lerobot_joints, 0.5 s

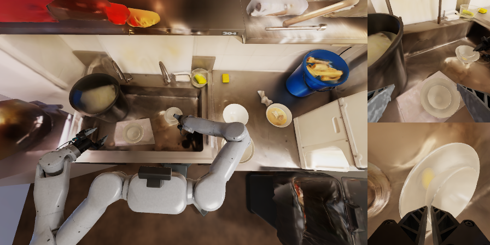R joints -3 -57 -38 -96 -20 12 18, 465 -31 81, 46 40 -79, 22 82 54, 2. L joints -2 54 6 -127 -62 23 -46, 254 393 332, 74 -33 -58, -41 -91 0, 83. Camera 89 -96 1140, 30 2 -95, 6 -100 0
{"right_j1.pos": -3.2, "right_j2.pos": -56.5, "right_j3.pos": -38.2, "right_j4.pos": -95.8, "right_j5.pos": -19.6, "right_j6.pos": 12.2, "right_j7.pos": 18.1, "right_grip.pos": 2, "left_j1.pos": -1.7, "left_j2.pos": 53.8, "left_j3.pos": 5.7, "left_j4.pos": -127.5, "left_j5.pos": -61.6, "left_j6.pos": 23.4, "left_j7.pos": -45.6, "left_grip.pos": 100}

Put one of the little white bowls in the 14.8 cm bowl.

{"right_j1.pos": -5.0, "right_j2.pos": -57.5, "right_j3.pos": -38.5, "right_j4.pos": -94.0, "right_j5.pos": -19.9, "right_j6.pos": 12.5, "right_j7.pos": 17.1, "right_grip.pos": 0, "left_j1.pos": -1.7, "left_j2.pos": 53.8, "left_j3.pos": 5.7, "left_j4.pos": -127.5, "left_j5.pos": -61.6, "left_j6.pos": 23.4, "left_j7.pos": -45.6, "left_grip.pos": 100}
